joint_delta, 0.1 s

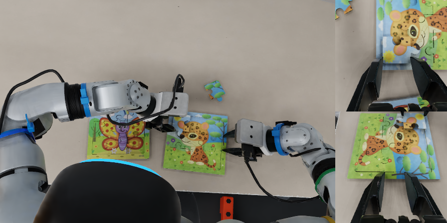R joints -60 -80 93 13 51 -30 56, 220 -164 15, -2 75 -66, 100 3 0, 30. L joints -76 40 -74 -5 -54 46 -26, 255 -31 22, 1 -57 -82, -100 -3 1, 41. Camera 64 -44 672, 31 4 -95, 14 -99 0

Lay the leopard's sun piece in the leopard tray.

R505504508502495509503501 L505497496507508490498496
